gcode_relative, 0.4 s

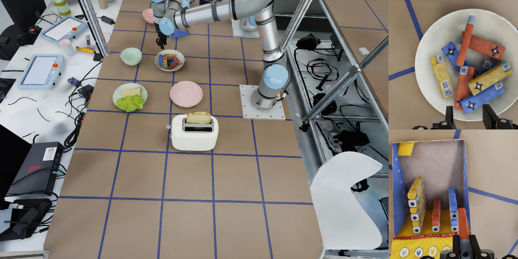R 561 -222 167, 25 15 -96, -32 94 6, 12. L 619 49 126, 0 -8 -100, 30 95 -7, 37. Camera 456 1138 999, -4 -49 -87, -100 -1 5

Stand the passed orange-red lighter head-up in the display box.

T1 G91 G1 X0.7 Y-6.3 Z0.6 A-1.2 B-0.1 C0.4 S0.4
T2 G91 G1 X2.7 Y-1.1 Z-0.2 A1.2 B-0.1 C-3.0 S36.7
